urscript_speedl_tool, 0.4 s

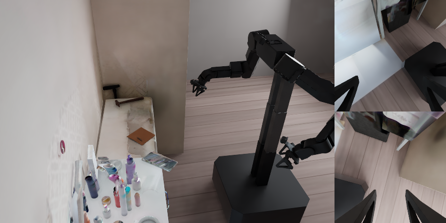R 218 1179 1975, -46 89 -7, -43 -15 89, 45. L 576 1052 1105, -60 74 29, 43 -1 90, 99. Base. Camera 1292, 0 56 83, 100 0 0

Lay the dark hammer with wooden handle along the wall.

speedl(in_tool([0.000, 0.000, 0.000, 0.00, 0.00, 0.00]), a=5) # right
rq_move(140) # right
speedl(in_tool([0.000, 0.000, 0.000, 0.00, 0.00, 0.00]), a=5) # left
rq_move(2) # left
set_base([0.050, -0.010, -0.004])
